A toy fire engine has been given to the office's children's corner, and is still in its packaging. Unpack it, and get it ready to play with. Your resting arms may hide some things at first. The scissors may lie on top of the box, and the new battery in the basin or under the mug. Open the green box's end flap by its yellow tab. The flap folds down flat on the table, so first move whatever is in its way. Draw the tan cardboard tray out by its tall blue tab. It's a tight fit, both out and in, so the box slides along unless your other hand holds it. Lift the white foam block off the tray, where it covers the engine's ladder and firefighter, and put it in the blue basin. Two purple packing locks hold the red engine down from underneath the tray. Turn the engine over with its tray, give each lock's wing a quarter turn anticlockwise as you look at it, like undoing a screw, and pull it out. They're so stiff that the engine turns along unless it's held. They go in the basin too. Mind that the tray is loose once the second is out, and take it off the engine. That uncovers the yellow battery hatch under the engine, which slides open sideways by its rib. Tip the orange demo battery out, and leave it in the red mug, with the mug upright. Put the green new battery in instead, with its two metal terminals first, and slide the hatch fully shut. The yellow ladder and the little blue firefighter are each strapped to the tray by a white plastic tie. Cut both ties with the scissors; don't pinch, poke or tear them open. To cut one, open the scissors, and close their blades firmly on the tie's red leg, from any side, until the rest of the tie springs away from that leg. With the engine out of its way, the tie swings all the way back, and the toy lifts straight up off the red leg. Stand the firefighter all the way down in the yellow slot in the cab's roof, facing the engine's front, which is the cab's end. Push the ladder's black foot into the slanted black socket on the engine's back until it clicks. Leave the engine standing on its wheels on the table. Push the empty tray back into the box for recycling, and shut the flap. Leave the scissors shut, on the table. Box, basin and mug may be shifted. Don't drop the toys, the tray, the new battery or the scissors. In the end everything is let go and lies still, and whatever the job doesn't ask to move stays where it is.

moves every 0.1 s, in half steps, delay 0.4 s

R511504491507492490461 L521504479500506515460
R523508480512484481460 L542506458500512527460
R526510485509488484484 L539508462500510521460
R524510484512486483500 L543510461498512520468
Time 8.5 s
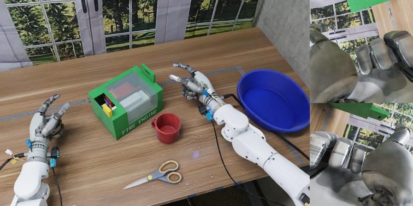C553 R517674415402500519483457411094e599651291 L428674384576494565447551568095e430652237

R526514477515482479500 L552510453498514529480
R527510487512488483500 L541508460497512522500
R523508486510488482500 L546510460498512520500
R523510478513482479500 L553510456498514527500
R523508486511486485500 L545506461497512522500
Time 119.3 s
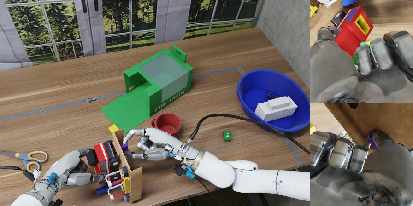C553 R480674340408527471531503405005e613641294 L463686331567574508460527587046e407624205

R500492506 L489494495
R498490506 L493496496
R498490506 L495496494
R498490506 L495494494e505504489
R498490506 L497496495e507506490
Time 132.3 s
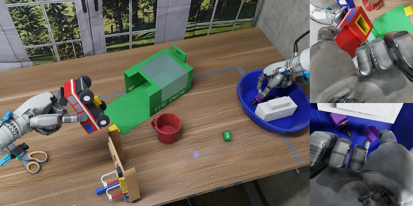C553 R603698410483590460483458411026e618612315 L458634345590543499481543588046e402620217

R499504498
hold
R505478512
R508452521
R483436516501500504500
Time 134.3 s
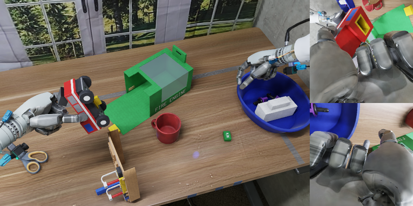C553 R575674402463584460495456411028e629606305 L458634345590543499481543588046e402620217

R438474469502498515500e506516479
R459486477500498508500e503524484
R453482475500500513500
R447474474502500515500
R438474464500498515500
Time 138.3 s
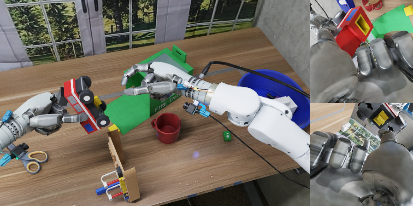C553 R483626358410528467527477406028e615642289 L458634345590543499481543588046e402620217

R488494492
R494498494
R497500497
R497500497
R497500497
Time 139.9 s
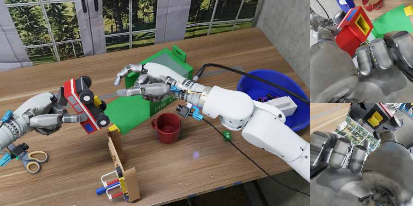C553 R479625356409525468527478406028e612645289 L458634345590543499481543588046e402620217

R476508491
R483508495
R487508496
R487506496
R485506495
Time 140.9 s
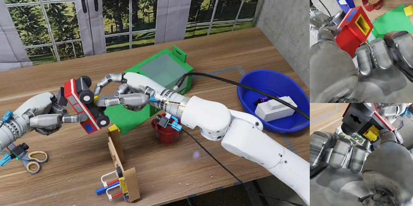C553 R467628351409525468527478406028e604648291 L458634345590543499481543588046e402620217

R499504498 L505498497
R499504498 L505498497
R499504498 L505498497
R499504498 L505498497
R499502498 L505498497
R499502498 L505498497
L502498499
R499502498 L502498499
R499502498 L502498499
R499502498 L502498499
R499502498498500499471 L502498499
R499502498498500499471 L502498499
R499502498498498499477 L502498499
R499502498498498499477 L502498499
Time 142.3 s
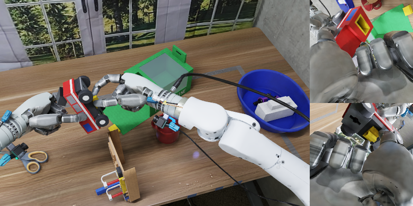C553 R466628351409525468527478406028e603649291 L458634345590543499480543588046e402620217

R499502498498500499477 L502498499
L502498499
L504498499
L504498499
L502498499
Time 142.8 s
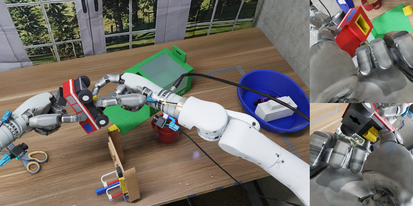C553 R465628352409525468527477406027e603649292 L457634345590543499480543588046e402620217

R499502496 L502498499
R499502496 L503498497
L502498499
L504498499
L504498499
L502498499
L502498499
L504498499
L504498499
R502502499 L502498499
R504502499 L502498499
R506502500 L502498499
R506500500
R506500502
R504502501
R504502501
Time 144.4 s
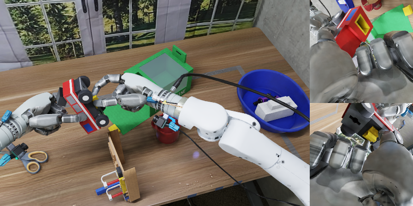C553 R466628351409525468527477407027e603649291 L458634345590543499480543588046e402620217

R504504501
R502504501
R500504500
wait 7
R498504508
R495506517
R493508523
R494508527 L505498497
R495508530 L507496496
R496506522 L504496499
R495504511
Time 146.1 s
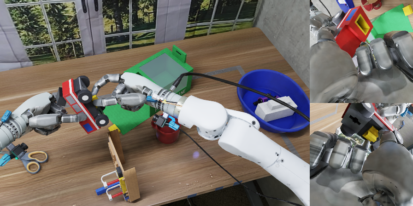C553 R465628352409525467528477407026e603649292 L457634346590543500480543588046e402620217

R495504511
R494504513
R495504511
R496504507
R499504504
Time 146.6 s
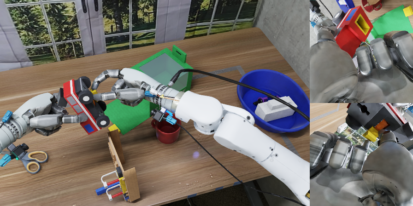C553 R464630358409525468526477406026e601649294 L458634345590543498481544588046e402620217

R499504502 L503498497
R499504502 L503498497
R499504502 L503498497
R499504502 L505498497
R499504502 L505498497
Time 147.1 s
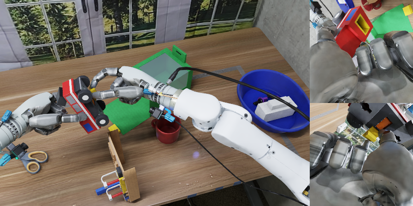C553 R463630359409525468527477407026e600649295 L457634346590543499480543588046e402620217

R499504502 L503498497
R499504502 L503498497
R499504502 L503498497
R499504502 L505498497
R499504502 L505498497
R499504502 L503498497
R499504502500500500514 L503498497
R499504502500500500514 L503498497
R501504502498500499513 L505498497
L503500497
L503500497
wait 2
R526492510
R553484518
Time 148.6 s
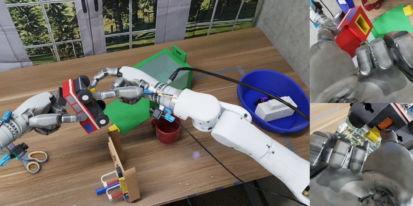C553 R463630359409525468527476407034e601648295 L458634345590543499480543588046e402620217

R573482528508498494500
R577478530513494491500 L493508504
R561478525512494493500 L493508504
R561482525514492490500 L493506504
R569486521517488484500 L493506502
R567482527519490485500 L495506503
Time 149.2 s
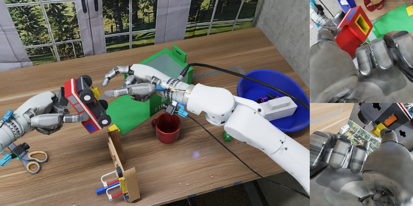C553 R474630361411529464530477407034e608644295 L459633345590543498482543589046e402620217

R561484525519490487500 L516512522500508506490
R559488520519490487500 L537520543501516511490
R560490522519490487500 L550520555502522513490
R541488517515494492500 L536512540501514509490
R539492516515494492500 L536514538501514509490
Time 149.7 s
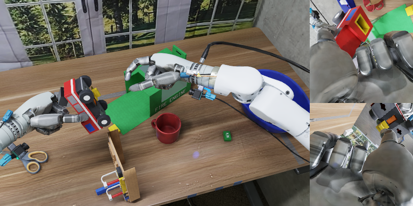C553 R489629364420544459538483409034e617634297 L460634346590544497482543589046e402621220

R545496511518492489500 L542524542501518511490
R553498518521492487500 L554528550501520511490
R538492514515494492500 L537516536501514509490
R534498510515494492500 L534522531503512509490
R539502510520492489500 L539536537504514514490
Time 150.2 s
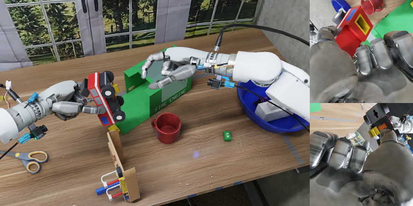C553 R499630366428556459543490410034e622628298 L469638354584552485491540591046e403624235

R545504511521492487500 L551544539502518513490
R533502510515494492500 L536528528501514509490
R529504507515494492500 L529534528501510509490
R532510505520494489500 L532550531504512514490
R538512507522492488500 L543560530504516516490
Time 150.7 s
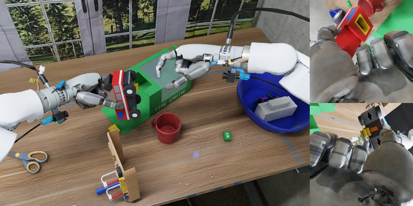C553 R510632368438570463550498413034e626622298 L482646364574562474502537593046e409628253

R526506504515494492500 L529540521501510509490
R524510505515496492500 L523542520501508509490
R527516502520494489500 L525556522504510514490
R530520503522494488500 L535568523504512516490
R520510502514496494500 L524548516501508511490
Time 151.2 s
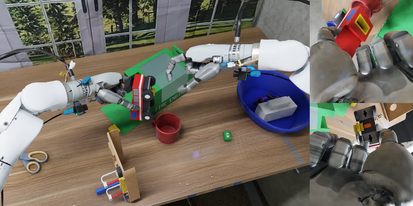C553 R517636369447579470555505416034e628619297 L490656369565569468510534594046e416629266

R523520499520494489500 L520546517504506516490
R532536497530490484500 L521556521507508525490
R536548492533488481500e509504478 L519540512507508533490
R534552492533488481500e508512475 L511516505507504538490
R529550488533488481500 L505496504509500538490
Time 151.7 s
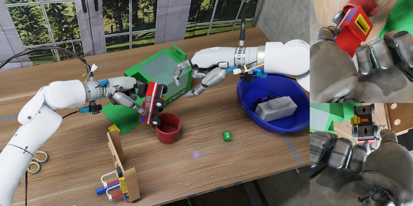C553 R523643369457588481559512420034e630617295 L496668374554578467513532594046e421629274

R526550485533488481500 L506494500509500538490
R529554482531486480500 L509498499509502538490
R529556480529484480500 L511500497509502538490
R517530486516490488500e501516484 L511500497506500523490
R517528486516488488500e499518483 L514502496506500523490
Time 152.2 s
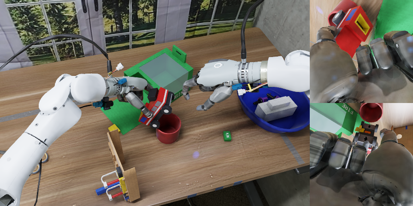C553 R532658368476597505570521432034e633618290 L498674376525592471506529596046e423626279

R526542491526484483500 L506508500508500534490
R518528489516488490500 L515502498506502523490
R519528487514486490500 L518502497505502525490
R532538491524482482500 L506508500507498533490
R522530488514488488500 L516502496506502523490
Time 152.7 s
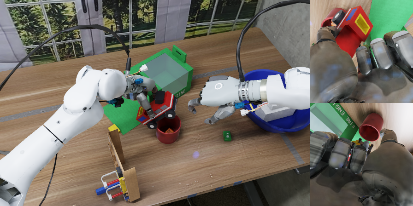C553 R539670365489597521579522443034e634620285 L499675375502597476499524597046e425623283

R523526486514486490500 L516502495505502525490
R536536492522480484500 L506506500508498534490
R546546485522474482500 L521504498509500538490e548452550
R546540485520474481500 L518506497509500540490e553444552
R528520490512484489500 L503500503506500527490
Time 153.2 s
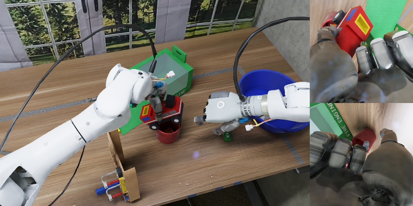C553 R545680363498594534588518456034e635621280 L503675374481596481496519598046e431620289

R524516491511486491500 L497502503503500511490
R531518495514482490500 L488502507
R534522492512482489500 L493500504e495474509
R519510493506490494500 L494500505e495468511
R516506496506492495500 L494498506
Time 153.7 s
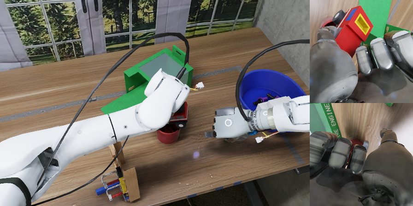C553 R555690361503587549596511474034e636621276 L507676373457589486493512599046e441612298

R517504499508490494500 L494498505
R520506498506490494500 L497500503
R513504498504492495500 L496500505e498478508
R513504500505494497500 L496500505e498472508
R512504502505494497500 L494496505
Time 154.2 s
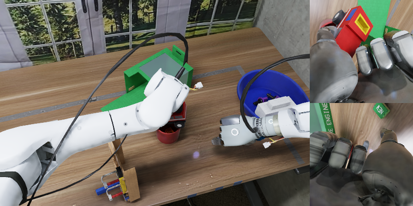C553 R562694360504582557599505486034e638619274 L506676374456589486492512599046e440608300

R513504498503494497500 L497498503
R513502500504494495500 L497498503
R510500501 L496500505
R503496503 L496500505e499486504
R499494502 L496500505e499486504
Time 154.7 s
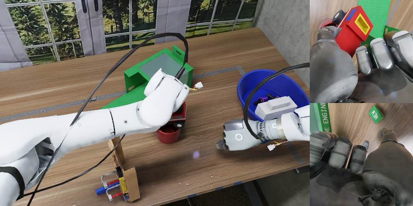C553 R565697359503580560600502492034e639617273 L506676374456589486492512599046e440605301

R499496502 L494496506
R499496502 L497498503
R499496502 L497498503
R499496502 L497500503
R499496502 L497500503
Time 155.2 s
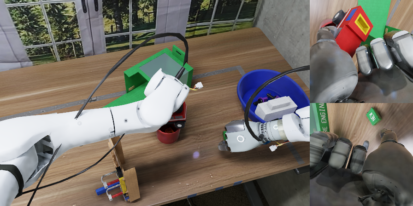C553 R566697359503579561600500494034e639616273 L506676374456589486492512599046e440603301

R499496502 L497500503
R499496502 L497500503
R499496502 L497498503
L497498503
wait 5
R505522516500496500505
R508538528499492502505
R512546531500494500500
R506530514
R503524511e489524509
R502524515e487526509
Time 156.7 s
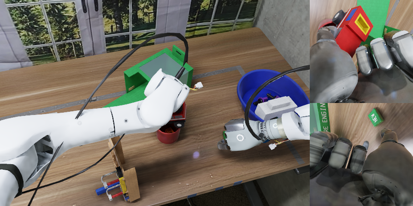C553 R566699362501579562600501497037e639616274 L506676374456589486491511599046e440603301

R502524515
R500520513499498502500
R500514508
R500514506
R500514508
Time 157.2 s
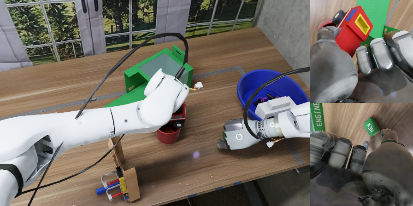C553 R568706366500578562600500499038e636619279 L506676374456589486491511599046e440603301

R500516508
R500514508
R500514506
R501512502
R500500500
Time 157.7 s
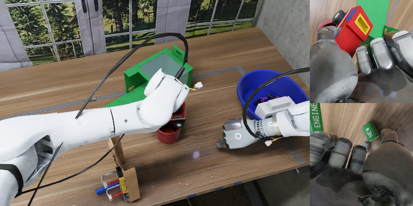C553 R568708369499578562600501500038e635621281 L506676374456589486491511599046e440603301

R500500500
hold
hold
hold
hold
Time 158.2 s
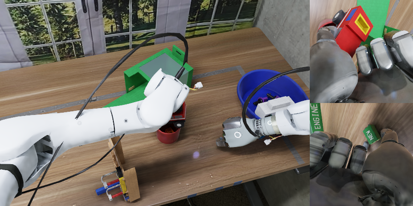C553 R568709370499578562600501500038e634621282 L506676374456589486491511599046e440603301

R502502499500498500488
R501502498500498500488
R499500502502500501495
R499500502
hold
hold
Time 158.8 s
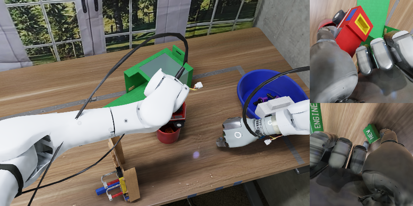C553 R568709370499578562600501501031e634621282 L506676374456589486491511599046e440603301

hold
R500502500
R500504500
R498504499
R498506499
R500508500
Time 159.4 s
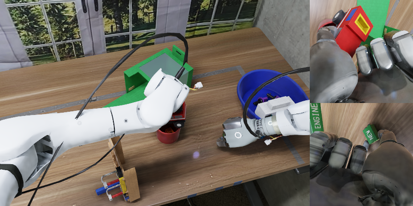C553 R568709370499578563600501501028e634621282 L506676374456589486491511599046e440603301

R500508500
R501508498
R501506498
R501506498
R501506498
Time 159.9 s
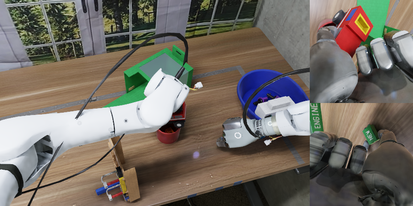C553 R568709370498578563600502501028e634621282 L506676374456589486491511599046e440603301

R501506498
R501506498
R501506498
R501506496
R503506497
R503506497
R501506496
R501506496
R503506497
R503506497498500499473
R501506496498500499473
R501506498498500499484
R501506498499502498484
R501506496499502498484
R503506497
R504506495
